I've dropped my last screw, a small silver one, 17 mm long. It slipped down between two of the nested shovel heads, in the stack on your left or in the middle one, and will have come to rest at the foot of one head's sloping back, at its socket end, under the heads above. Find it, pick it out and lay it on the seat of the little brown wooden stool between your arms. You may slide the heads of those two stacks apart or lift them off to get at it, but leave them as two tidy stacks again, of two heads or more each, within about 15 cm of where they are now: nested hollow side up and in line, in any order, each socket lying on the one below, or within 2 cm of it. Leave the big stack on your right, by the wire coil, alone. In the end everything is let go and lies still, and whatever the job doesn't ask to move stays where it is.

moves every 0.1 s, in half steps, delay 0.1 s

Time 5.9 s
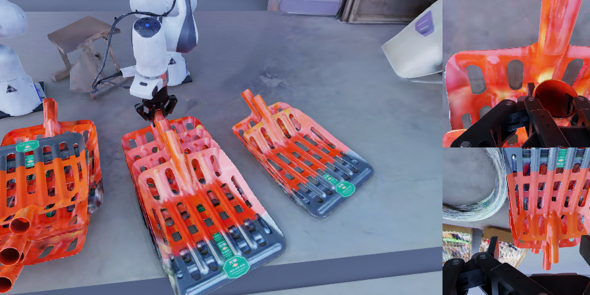C544 R333604425518587455592502540088e288563570 L456675459496599510589499545028e454538547

L564438411485498495490
L580446391483498494490
L589454377481498493490
L595466368484498496490
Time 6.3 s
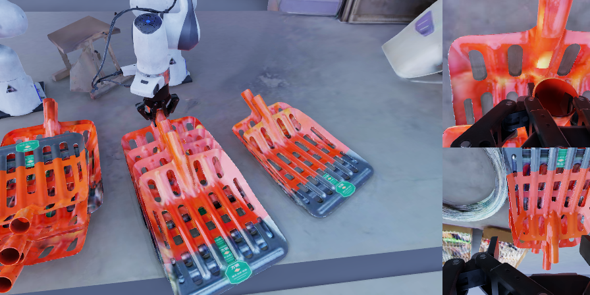C544 R333604425518587455592502540088e288563570 L459671454497600509589499545028e454539547

L500500500500500500490
L500500500500500500490
L494496517
L496488516
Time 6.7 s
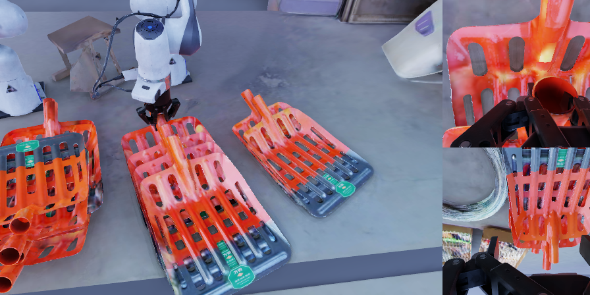C544 R333604425518587455592502540088e288563570 L459673452496599510589499545028e456540543

L498470510494498498490
L500454506492498497490
L519448483491498497490
L538442461489498496490
L548440445487498495490
L565440421485498495490
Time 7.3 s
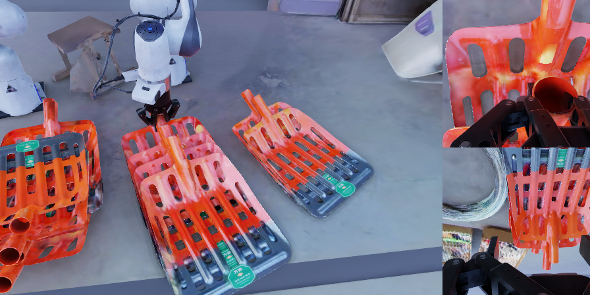C544 R333604425518587455592502540088e288563570 L459674452496599510589499545028e456540543

L583446400483498494490
L582454402483498494490
L586464391485498495490
L589470383487498495490
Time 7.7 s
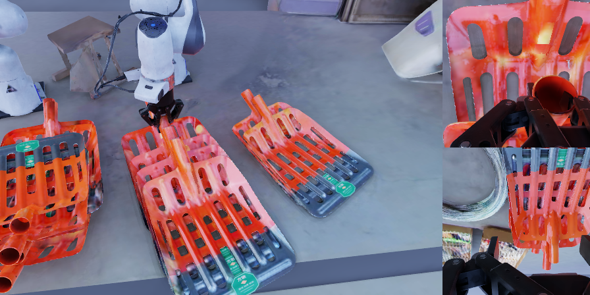C544 R333604425518587455592502540088e288563570 L464670445497600507589499545029e458541540

L581472393489498496490
L584474386491498497490
L585472382491498497490
L579470395491498497490
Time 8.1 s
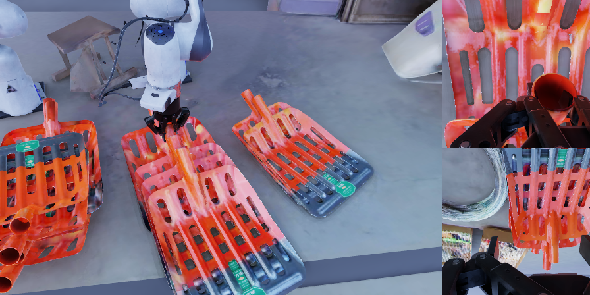C544 R333604425518587455592502540088e288563570 L469671436497600507589499545029e461544534

L575470404491498497490
L566472418491498497490
L544480461492500497490
L525490496493500495490
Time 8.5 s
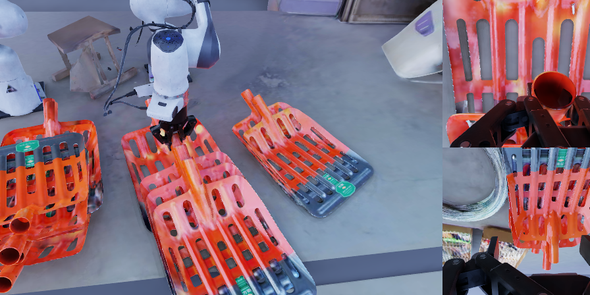C544 R333604425518587455592502540088e288563570 L474670425497600505589500546029e463549528

L517514517493500495490
L511536528493500495490
L513530524495500496540
L513514517497498497540
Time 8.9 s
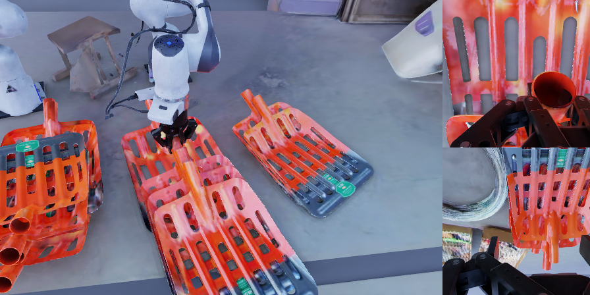C544 R333604425518587455592502540088e288563570 L474674427497600504589501546029e464549527

L515496512497498497540
L516490510497498497534
L514492514499498497522
L514492516499498496509
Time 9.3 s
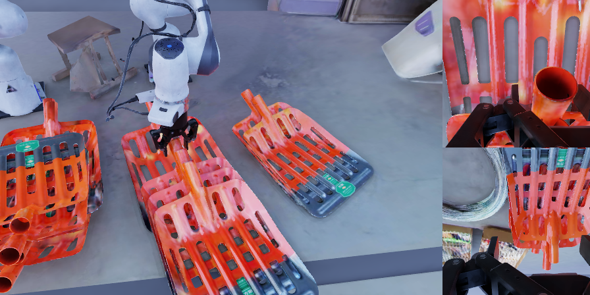C544 R333604425518587455592502540088e288563570 L474676427497600503589501545072e464549527

L514492516
L513494517
L509498516
L505500510
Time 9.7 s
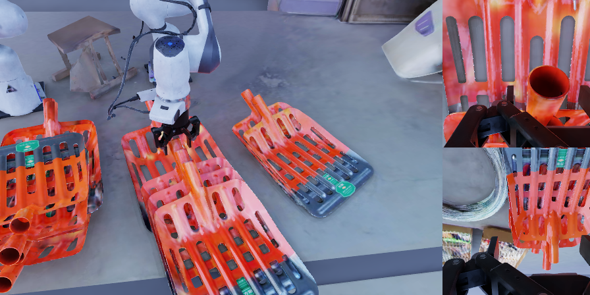C544 R333604425518587455592502540088e288563570 L475675428499600502589500546072e464549528

L501502504
hold
L497502497
L484502522
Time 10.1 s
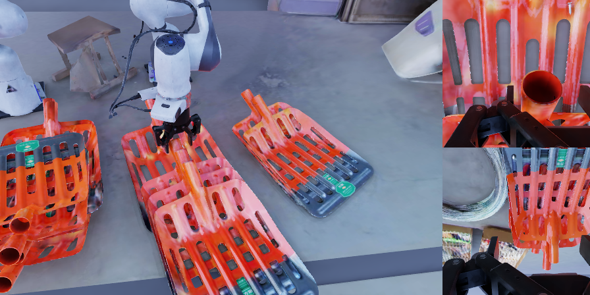C544 R333604425518587455592502540088e288563570 L476675429499600502589500546072e463548529

L470504549
L471502551
L463500565
L460496575
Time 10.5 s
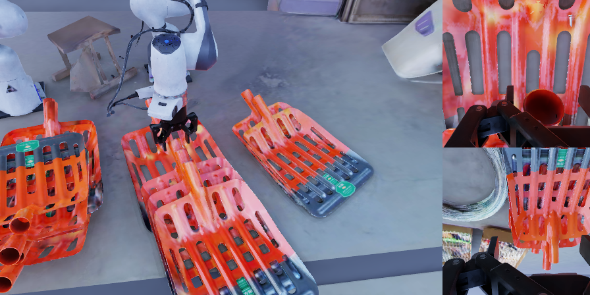C544 R333604425518587455592502540088e288563570 L473676434500600503589499546072e462546531

L461496573
L475502580497492503478
L493510585497486503478
L501510575497486503480
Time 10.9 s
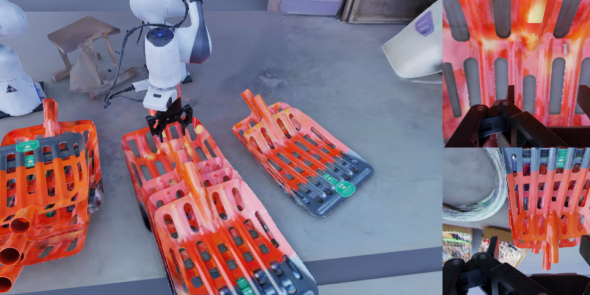C544 R333604425518587455592502540088e288563570 L469678446501600502588498547054e459542539

L519518564497482503467
L528520551495480502471
L532520539495480502473
L531520532495482502490
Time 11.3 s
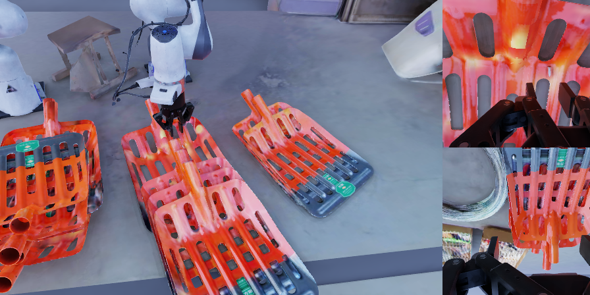C544 R333604425518587455592502540088e288563570 L472681455502600501585498553026e458540543

L520512520497488503500
L511512510499492504500
L506512502499494504500
L503514497
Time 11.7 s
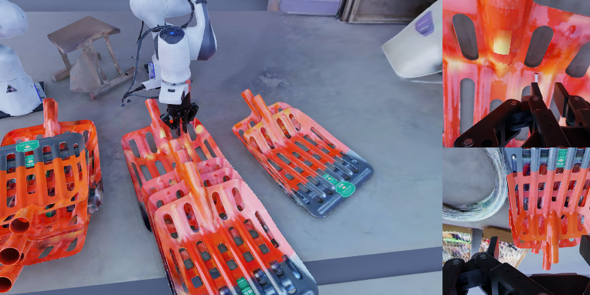C544 R333604425518587455592502540088e288563570 L475684459502600500581498558021e459540543

L504518495
L505522493
L505526491
L506530489
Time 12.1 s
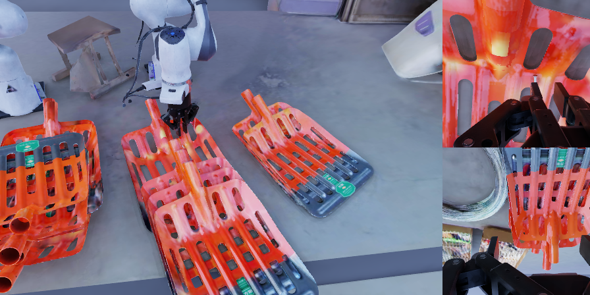C544 R333604425518587455592502540088e288563570 L475685459502600499581499559021e459540543

L504528489
L504526489
L504520489
L505518487
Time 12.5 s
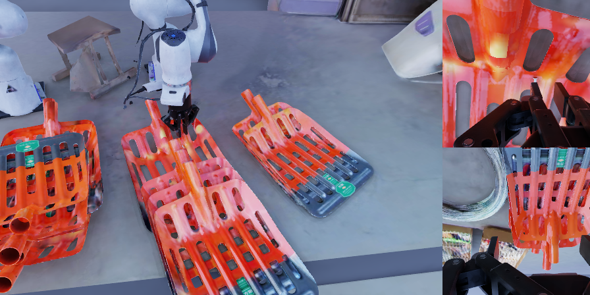C544 R333604425518587455592502540088e288563570 L475687459502600499581499559021e459541542

L505516487
L505514487
L505514487
L503510486
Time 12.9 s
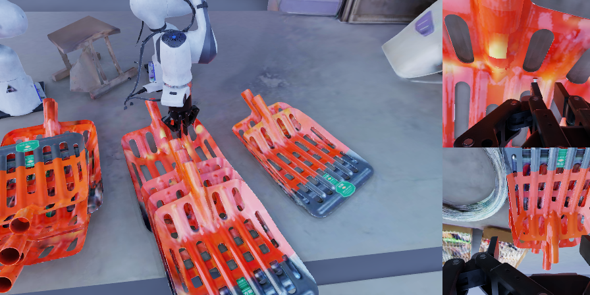C544 R333604425518587455592502540088e288563570 L476688459501600499581499559021e460541541

L500506487
L498502493
L497498497
L496496501
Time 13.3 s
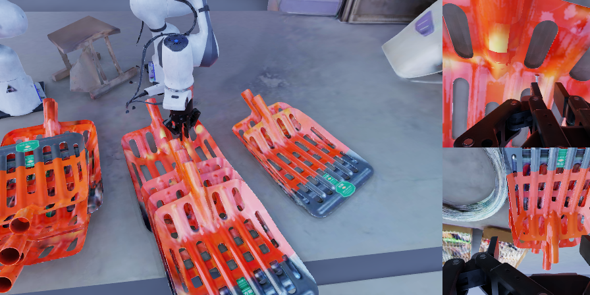C544 R333604425518587455592502540088e288563570 L476689458501600499580500560021e461542539

L497496503
L497496503
L499496504
L499496504
